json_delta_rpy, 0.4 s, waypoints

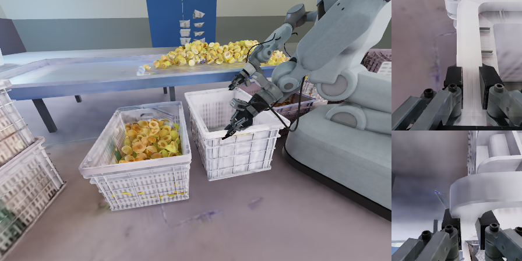R 438 266 318, 30 64 -71, -91 42 0, 14. L 62 667 315, 29 65 -70, 91 -41 0, 14. Camera -316 1064 662, 70 -50 -51, -59 -81 -2

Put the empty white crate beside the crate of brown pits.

{"right": {"position": {"x": -1.8, "y": -2.6, "z": -42.8}, "rotation": {"roll": -0.4, "pitch": 0.0, "yaw": 0.2}, "grip": 0.00}, "left": {"position": {"x": -2.1, "y": -6.9, "z": -42.5}, "rotation": {"roll": -0.7, "pitch": 0.3, "yaw": -2.7}, "grip": 0.00}}
